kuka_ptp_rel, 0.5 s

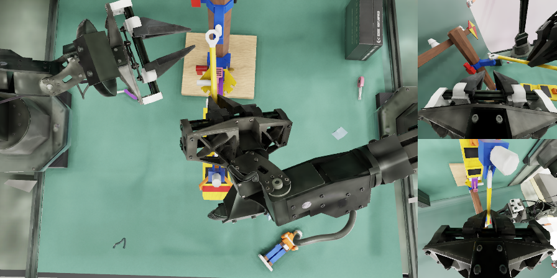R joints 21 14 -15 -50 85 -70, -9 13 289, 69 34 -64, -18 94 30, 9. L joints 4 -21 47 -43 -24 61, 88 62 307, 36 -93 -12, -88 -29 -39, 21. Camera -154 8 795, 17 3 -98, 1 -100 -3

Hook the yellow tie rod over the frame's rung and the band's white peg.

R: PTP_REL {A1 -0.11, A2 0.04, A3 0.12, A4 -0.07, A5 -0.35, A6 0.18}
R: GRIP(7.7)
L: GRIP(21.5)
